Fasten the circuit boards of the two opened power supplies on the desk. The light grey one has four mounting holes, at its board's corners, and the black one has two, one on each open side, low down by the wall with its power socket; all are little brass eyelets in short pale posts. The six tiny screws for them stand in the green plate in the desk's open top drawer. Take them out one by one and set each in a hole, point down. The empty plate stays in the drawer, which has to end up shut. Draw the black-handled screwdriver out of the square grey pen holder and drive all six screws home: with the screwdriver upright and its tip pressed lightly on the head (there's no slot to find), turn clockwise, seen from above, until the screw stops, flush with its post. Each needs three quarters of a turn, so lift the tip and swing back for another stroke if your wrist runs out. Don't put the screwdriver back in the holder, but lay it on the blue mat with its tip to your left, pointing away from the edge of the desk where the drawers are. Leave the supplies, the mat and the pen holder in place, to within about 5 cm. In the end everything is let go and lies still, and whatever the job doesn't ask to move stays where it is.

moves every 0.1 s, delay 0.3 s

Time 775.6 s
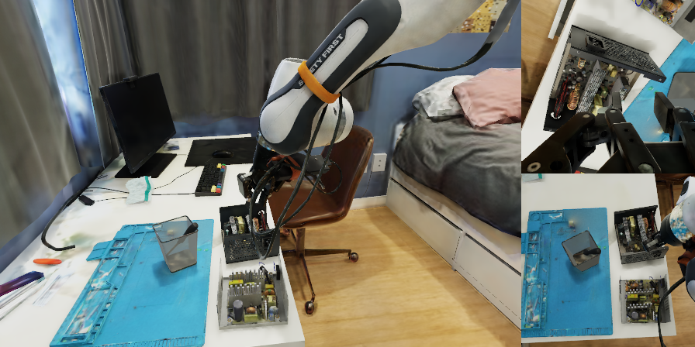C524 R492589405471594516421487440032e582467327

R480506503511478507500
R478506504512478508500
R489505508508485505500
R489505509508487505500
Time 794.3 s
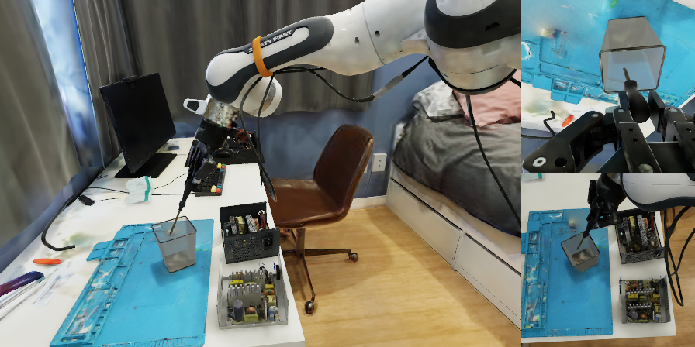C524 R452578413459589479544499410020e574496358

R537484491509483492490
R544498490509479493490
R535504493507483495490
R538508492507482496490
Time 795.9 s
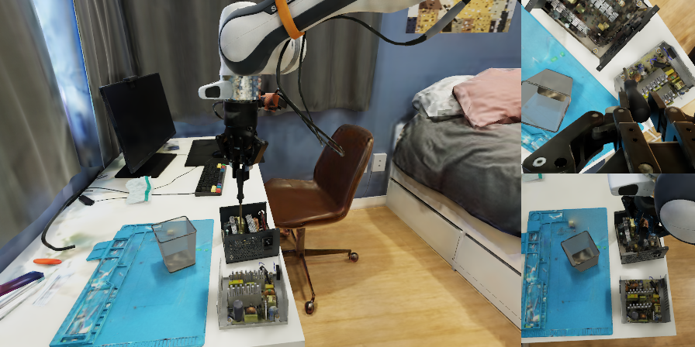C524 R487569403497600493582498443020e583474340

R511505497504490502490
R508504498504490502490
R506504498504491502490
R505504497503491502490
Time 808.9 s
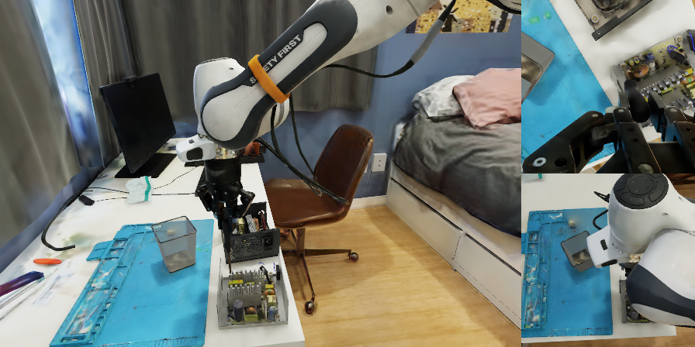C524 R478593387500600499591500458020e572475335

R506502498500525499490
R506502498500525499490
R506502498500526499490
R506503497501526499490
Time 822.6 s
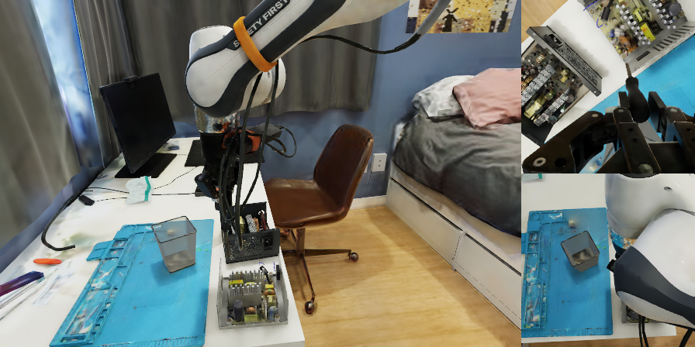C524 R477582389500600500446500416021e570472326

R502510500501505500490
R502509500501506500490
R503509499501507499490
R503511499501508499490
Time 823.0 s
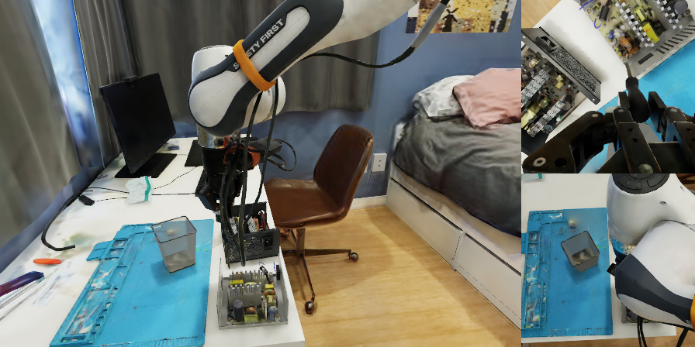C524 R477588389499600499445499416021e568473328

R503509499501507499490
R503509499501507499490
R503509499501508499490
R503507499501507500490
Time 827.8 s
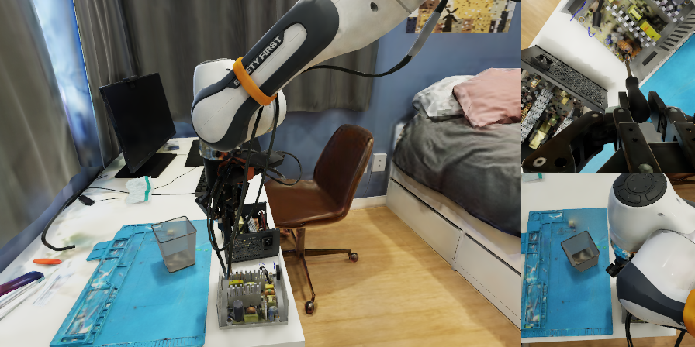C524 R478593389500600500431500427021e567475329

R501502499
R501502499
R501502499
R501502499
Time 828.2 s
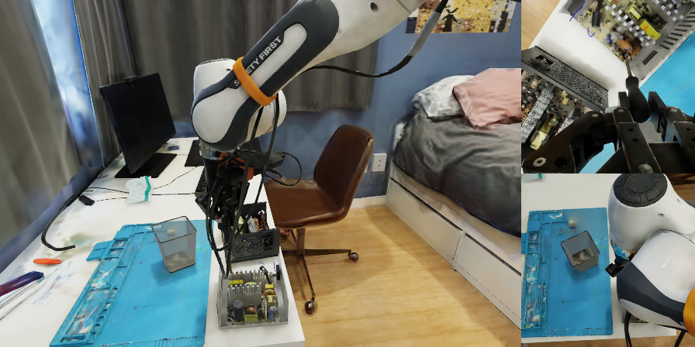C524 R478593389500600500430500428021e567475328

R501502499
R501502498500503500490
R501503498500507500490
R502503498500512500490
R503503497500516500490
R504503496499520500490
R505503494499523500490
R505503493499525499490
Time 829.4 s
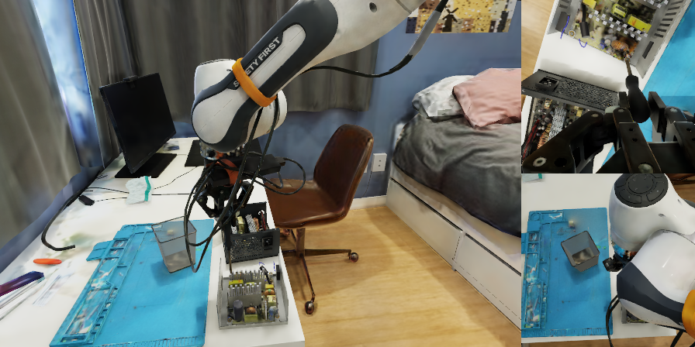C524 R478593390500600501413500451021e566474328

R504502491499526500490
R504502491498526500490
R503502491498526500490
R503502491498526500490
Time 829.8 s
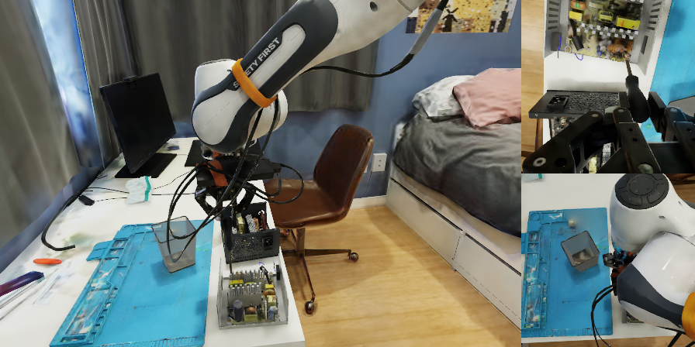C524 R479594390500600501402501479021e566474327

R502502491498526499490
R501502491499522499490
R501502491498518499490
R501502492498512499490
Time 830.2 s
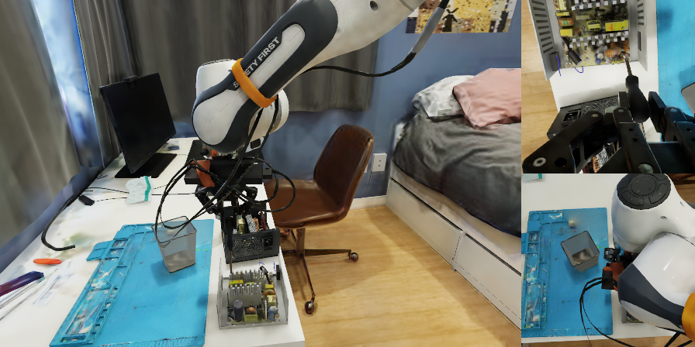C524 R479594390500600501400500506021e566474326

R501502492498506500490
R501502492498503500490
R500502492
R500502492
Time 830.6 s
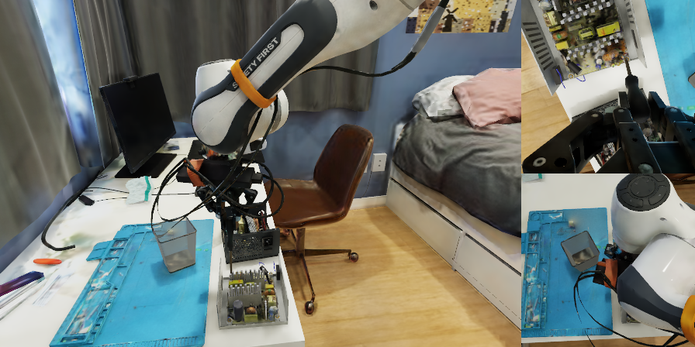C524 R480594389501600501403501523021e565474325

R500502492
R500502492
R500502492
R500502492498505499490
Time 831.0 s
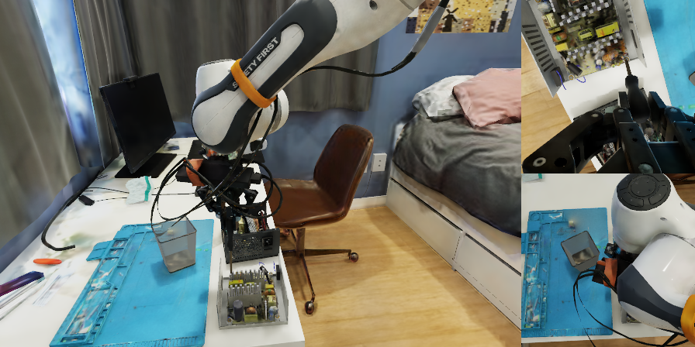C524 R480594389501600501403500525021e565474325

R501502492498509499490
R501502491498517499490
R501503491498523499490
R500503491498530499490
R500503491498534499490
R500503491498536499490
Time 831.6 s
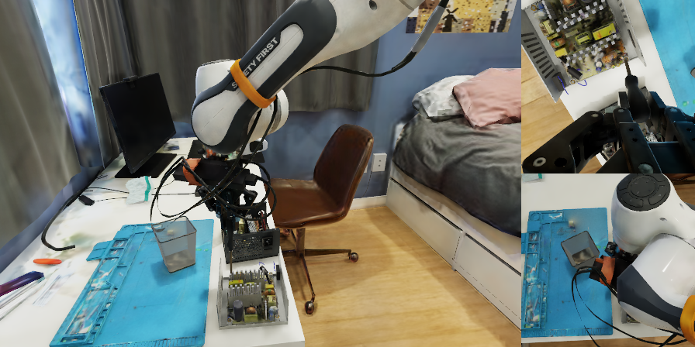C524 R480594389501600501407500535021e565474325

R501503491498537499490
R501503492498538499490
R502503492498538499490
R502503493498538499490
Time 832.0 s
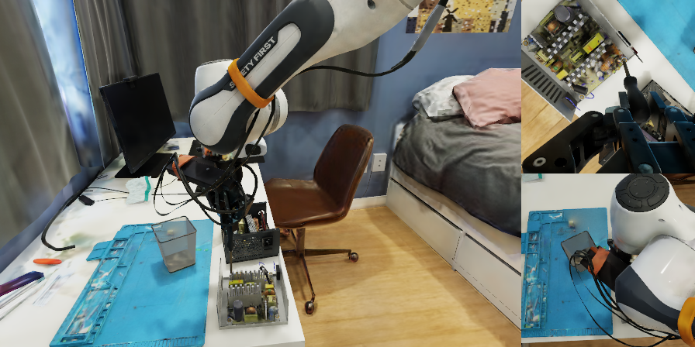C524 R480594389501600501421500561021e565474324

R502504493497538499490
R502504493497532499490
R502504494497527499490
R502504494498517498490
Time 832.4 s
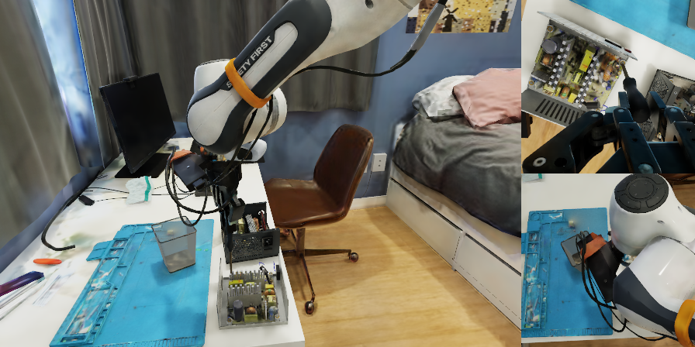C524 R479594388500600500455500589021e564474323

R502504494498509498490
R502504494498504498490
R502504494498502498490
R502504494
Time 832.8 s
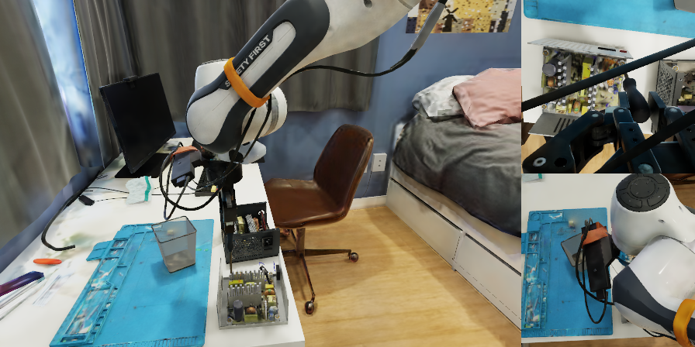C524 R479594388500600500479500598021e564474322

R502504494
R502504494
R503504494
R503501494
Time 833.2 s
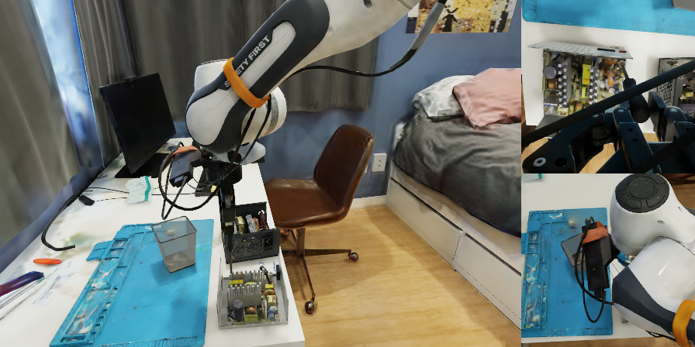C524 R479594388500600500481500598021e563474322

R503498494
R503493494
R503488494
R503473494
R503458494
R502439495498493499490
R502424496499487500490
R504426487499481500490
R507435477500476499490
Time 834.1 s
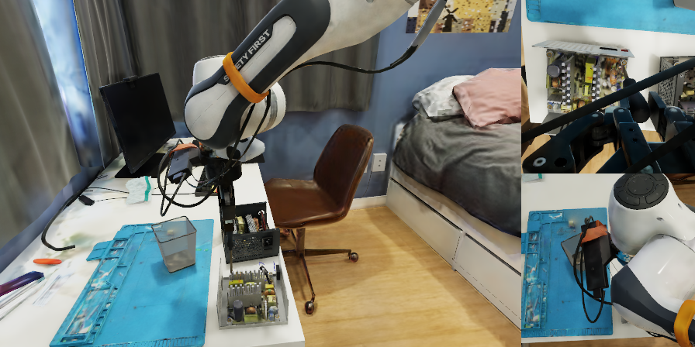C524 R479592387501600499482501598020e564473322

R509458464500476499490
R510478455500478499490
R513491454500481498490
R514497453501481498490
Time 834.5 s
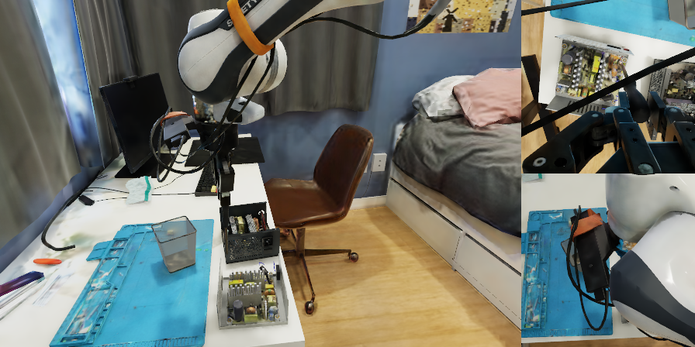C524 R478573384499600499468501595020e570468317

R513497455502482500490
R512495459502483501490
R511492471502486501490
R511490477502488501490
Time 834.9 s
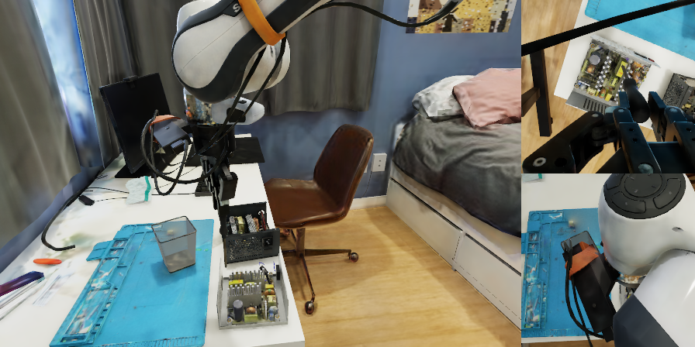C524 R478573370501600498452502588020e575465313

R510490481502489501490
R509491482502489501490
R508491483502490501490
R507490486502491501490
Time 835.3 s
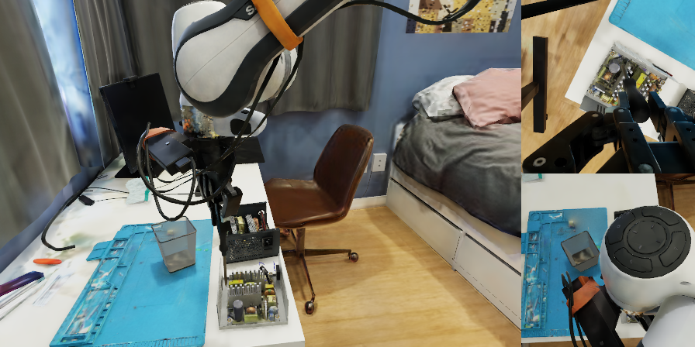C524 R480575360501600498443502582020e578464310

R506489489502492501490
R506489491502492501490
R506489491502492501490
R506490491502492501490
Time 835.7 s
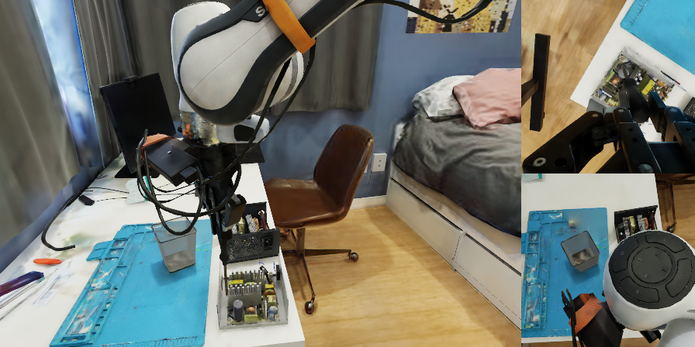C524 R480576355501600498439502579020e580463308

R505489492502493501490
R505489495502471501490
R505488498502448501490
R505488501502434501490
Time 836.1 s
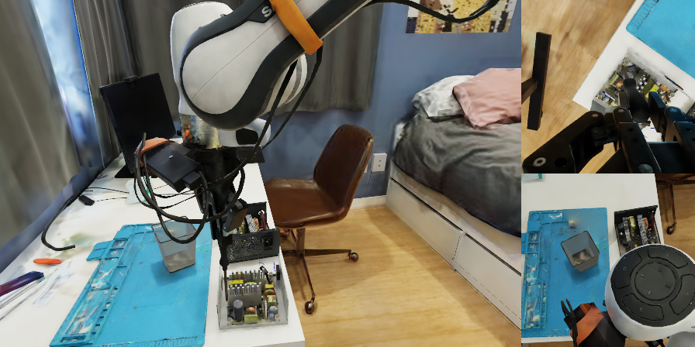C524 R481576352501600498436502577020e581462307

R505488502502446501490
R505488503502442501490
R505488503501435501490
R505488503501429501490
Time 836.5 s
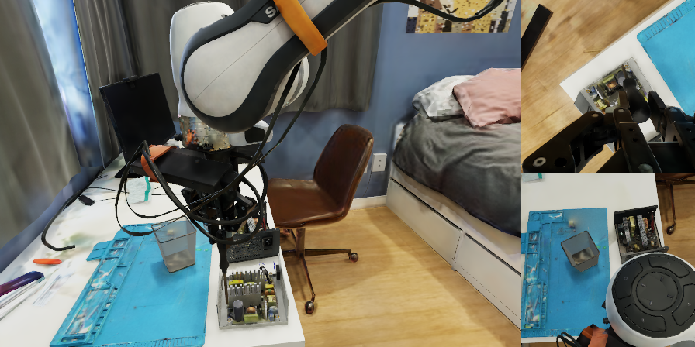C524 R481576351500600499413501549020e582462307

R505488503501444501490
R505488503501441501490
R504488502501435501490
R504488502501429501490
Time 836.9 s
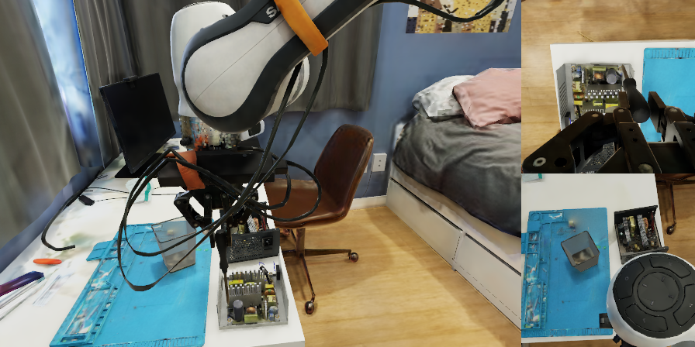C524 R481576351500600499401500484020e582462307

R504488503501444501490
R504488503501442501490
R504488503501435501490
R503488502501429501490
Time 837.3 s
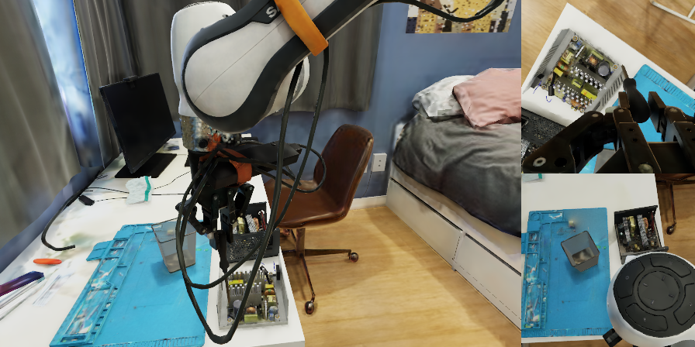C524 R481576351501600499428500430020e582462307

R503488503501445501490
R503488503501442501490
R503488503501435501490
R503488503500429501490
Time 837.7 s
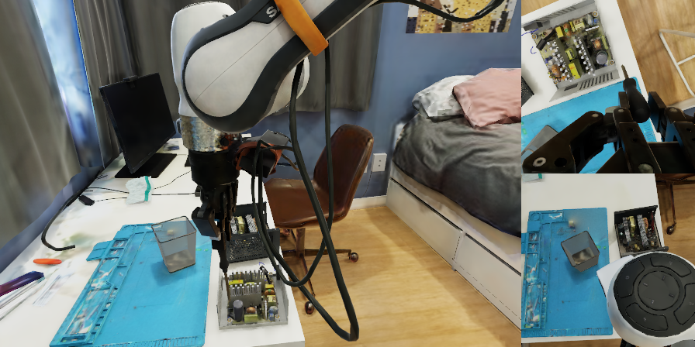C524 R481576350501600499481499402020e582462307

R503488503500444501490
R503488503500442501490
R503488502500435501490
R502488502500428501490
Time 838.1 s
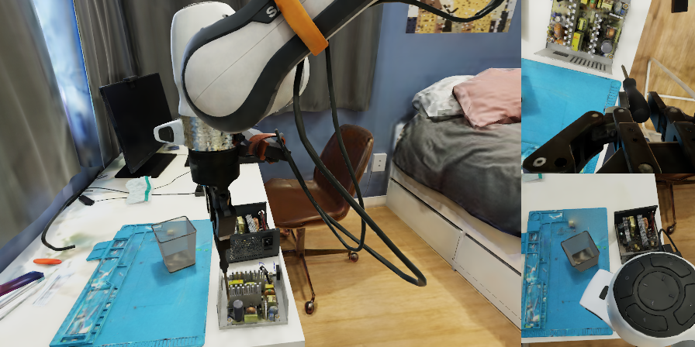C524 R481576350501600499534499406020e582462307

R502488501500445501490
R502488502500442501490
R503488501500436500490
R503488502500426500490
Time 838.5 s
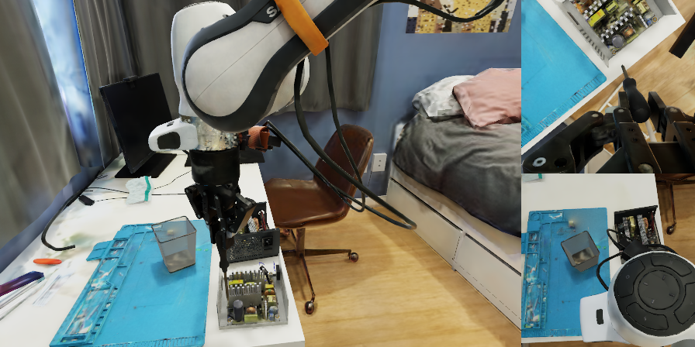C524 R481576351500600500586500449020e582462307

R503488502500424500490
R503488502500442500490
R504488502500464500490
R504488502500481500490
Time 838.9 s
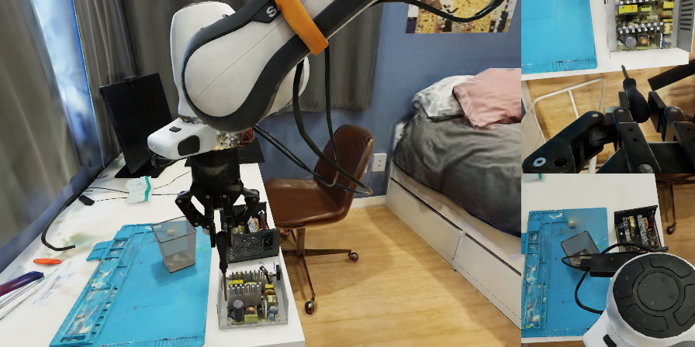C524 R481576351500600500600500510020e582462307

R504488502500490500490
R504488502500494500490
R504488502500495500490
R504488502500496500490
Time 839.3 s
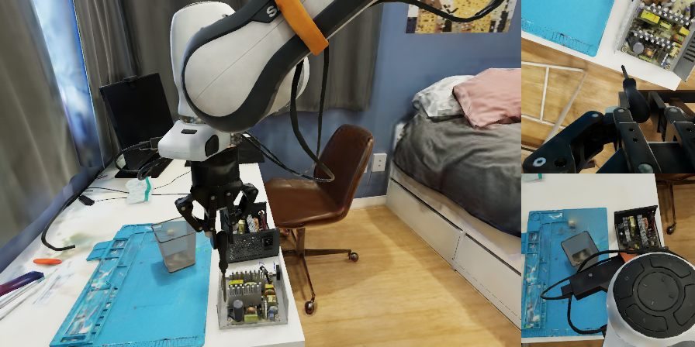C524 R481576351500600499590501544021e582462307

R504489501500497500490
R503491500
R502494499
R501497499
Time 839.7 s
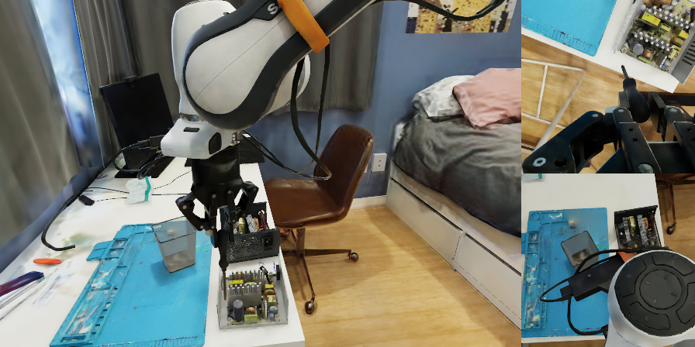C524 R482575351499600500588501547021e582462307

hold
hold
R499502500
R499502500
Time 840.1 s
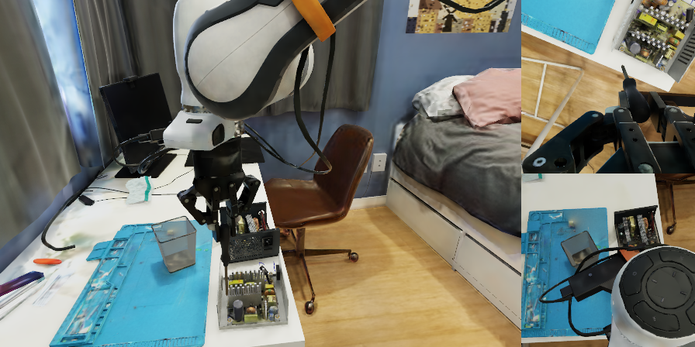C524 R482573351500600500587501549021e584461306

R499502500
R499502500
R499502500
R499502500
R499502501
R499501501
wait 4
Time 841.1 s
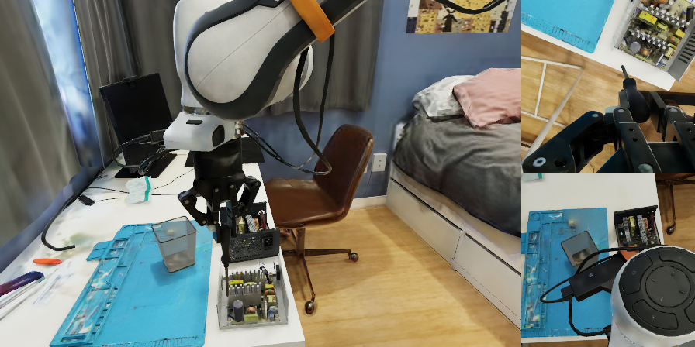C524 R483573351500600499587500548021e584462306

hold
R497507508501503500490
R495514516501506500490
R495524515501507500490
R495531512501508500490
R495534507501508500490
R496531503502507500490
R497526502502507500490
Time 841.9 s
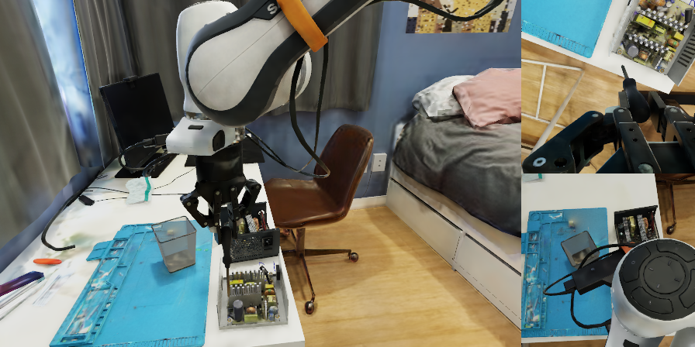C524 R483577354500600499589501546021e582462308

R499521502503506500490
R500516501503505501490
R501513501503505501490
R501511501503506500490
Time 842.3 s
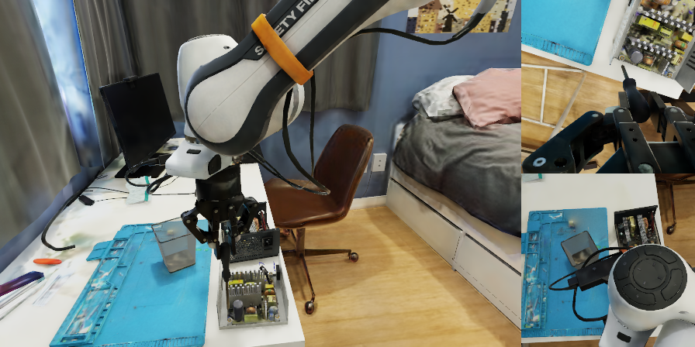C524 R481586355501600497591501541021e577464311

R502511501503507500490
R501509502503506500490
R501509502504506500490
R501509502504507500490
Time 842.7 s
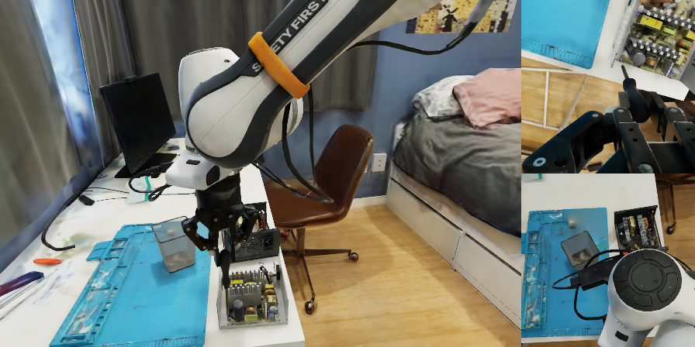C524 R481589354500600497593501538021e575465312

R502507502504505501490
R502505501503504501490
R502503501503503500490
R502502501503502500490
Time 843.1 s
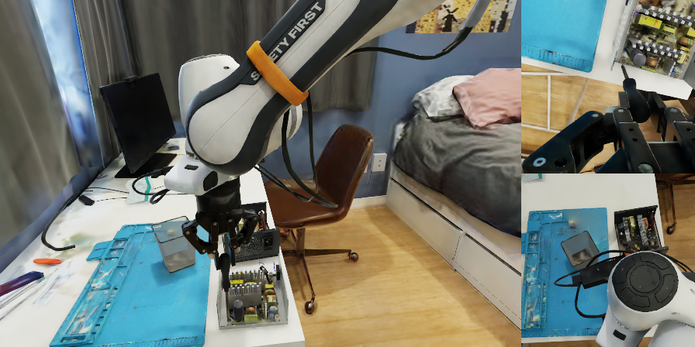C524 R481591355501600497594500533021e574466313

R502502501503502500490
R502502501503502500490
R502502501503502500490
hold
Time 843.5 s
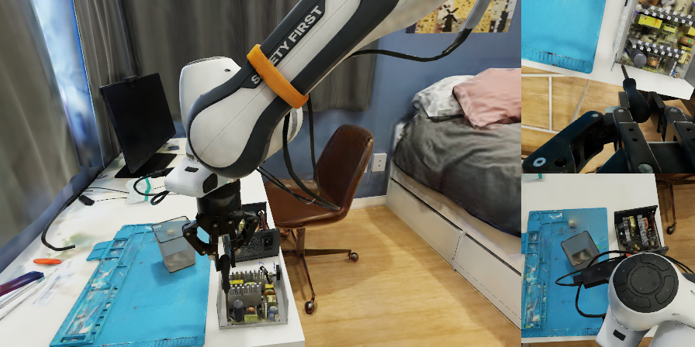C524 R481592355500600497595501532021e574466313

hold
R500499498
R500498498
R500498498
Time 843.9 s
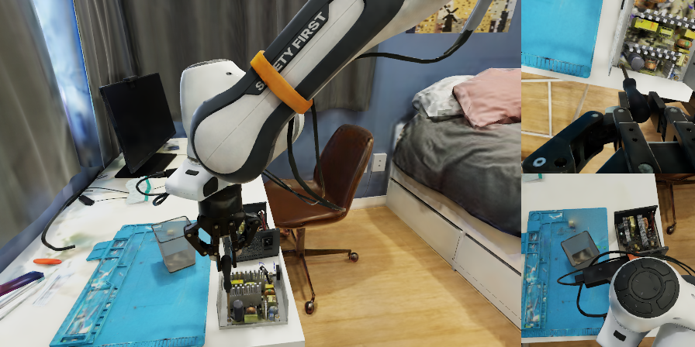C524 R481593355500600500595500530021e574466313

R500498499
R501498500
R501498500
R501498500
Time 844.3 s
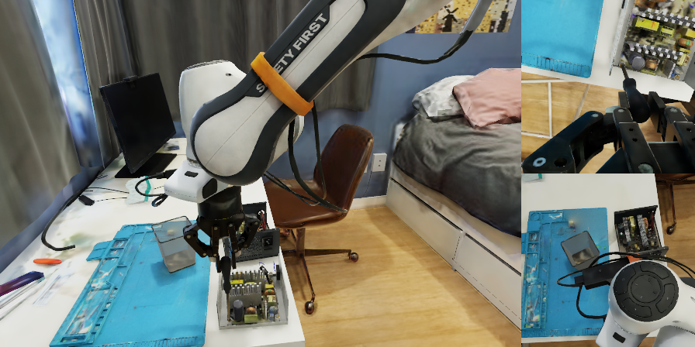C524 R481593355500600500595500530021e574466313

hold
hold
hold
hold
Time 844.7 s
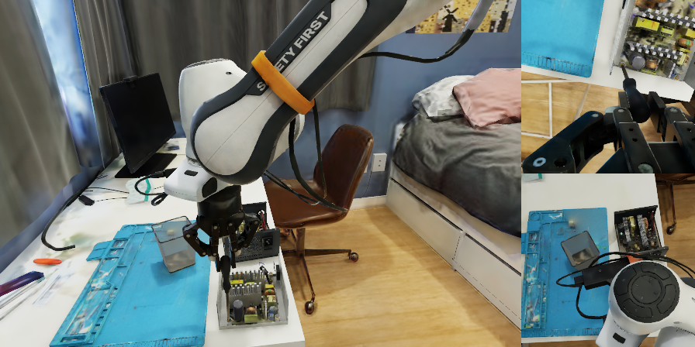C524 R481592355500600500595500530021e574466313

R501501500
R501502500500502500490
hold
hold
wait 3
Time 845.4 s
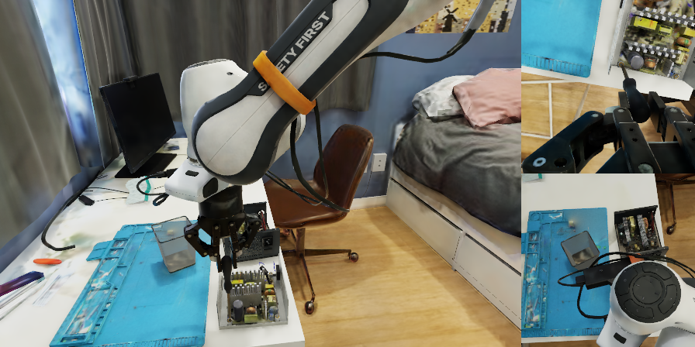C524 R482592355500600500596500529021e574466313

R498500500500501501490
R498500500500502500490
R499501500
hold
hold
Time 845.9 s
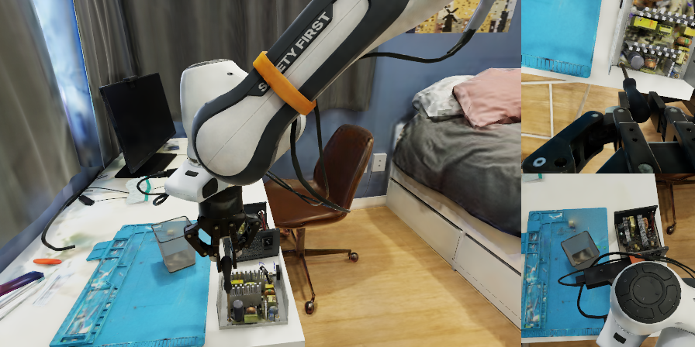C524 R482592355500600500596500528021e574466313

hold
R499501501500502500490
R499502500500503500490
hold
hold
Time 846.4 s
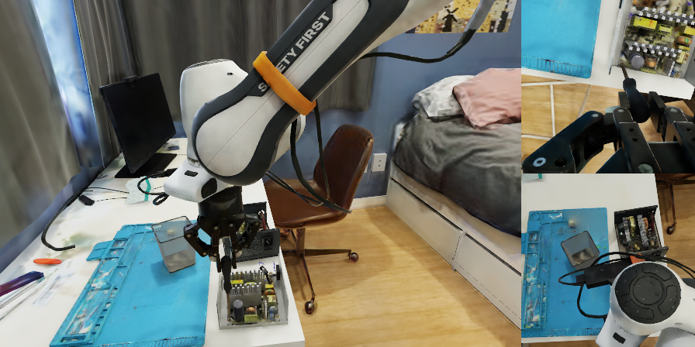C524 R482592355500600500596500526021e574466313

hold
hold
R500502501
hold
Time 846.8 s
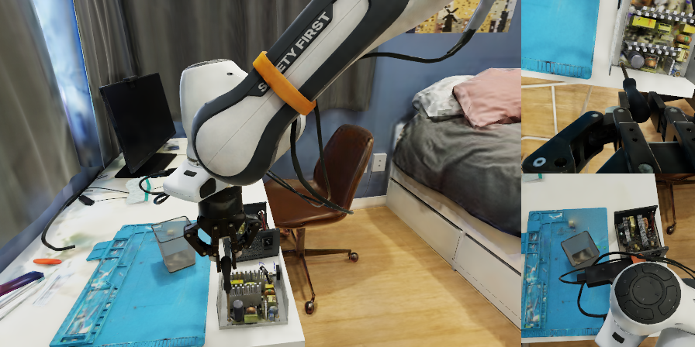C524 R481592355500600500597500524021e574466313

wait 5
R499501500500501500490
R499501500499502500490
hold
hold
hold
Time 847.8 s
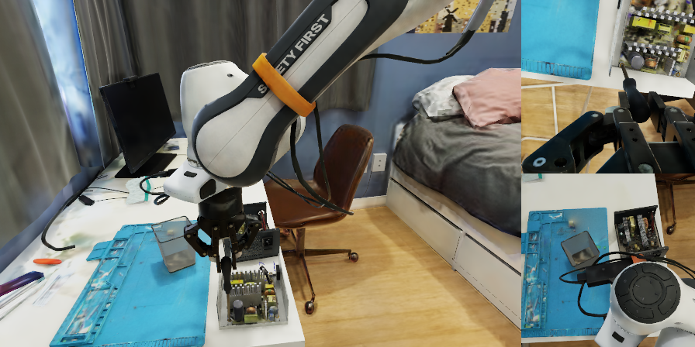C524 R481593355500600500597500524021e574466313

hold
R500502500499502500490
R500502500499503500490
R500502500
R500502500
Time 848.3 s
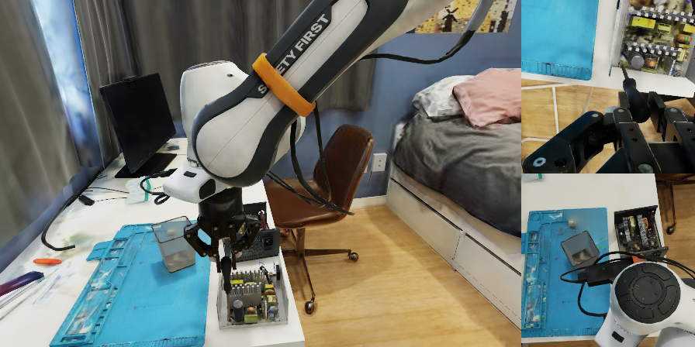C524 R481593355500600500597500523021e574466313

R499502500
R499502499
R499502499
R500502499
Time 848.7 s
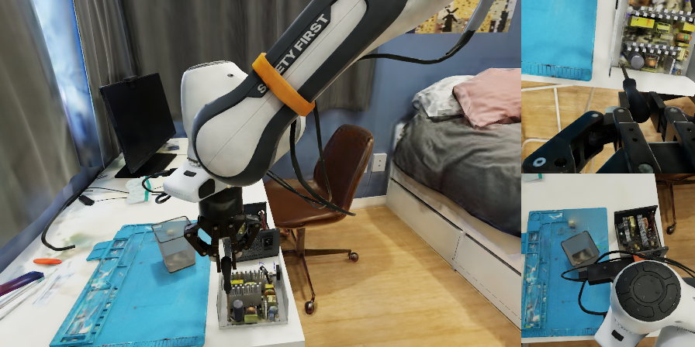C524 R481593355500600500598500521021e574466313

R500502499
R500502499
R500502499500504500490
R500502499500507500490
R501502498500513500490
R502502498500517500490
R502502498500521500490
R503502498500524500490
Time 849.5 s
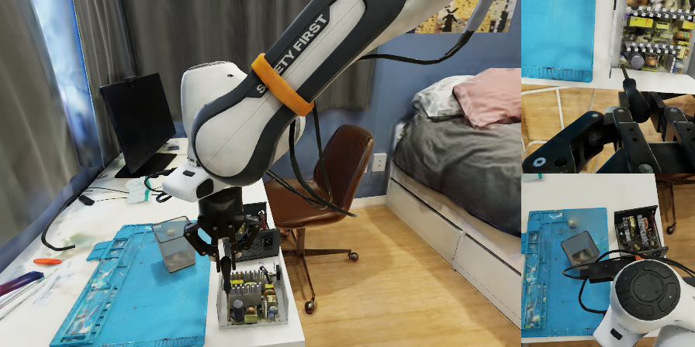C524 R481593355500600500599500516021e574466313

R504502498500526500490
R504502498500527500490
R504502498500527500490
R504502498500528500490
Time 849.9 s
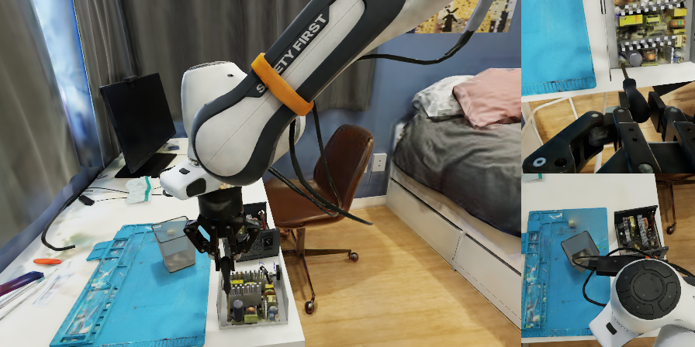C524 R481593355500600499600500494021e574466313

R504502497500528500490
R504502497500528500490
R504502497501527500490
R504502497501527500490
